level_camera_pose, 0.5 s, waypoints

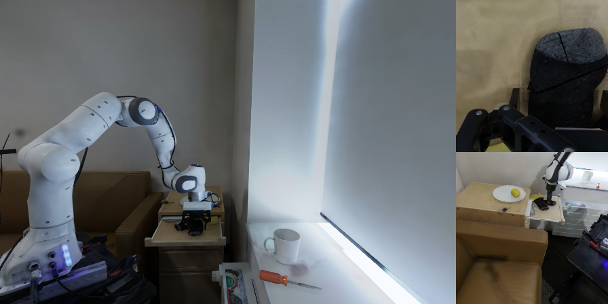R -156 565 1120, -1 100 0, -100 -1 -6, 87. Camera 732, 0 13 99, 100 -2 0
R461641530499600500400499494087

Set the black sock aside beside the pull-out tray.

R461641530500600499400499494016
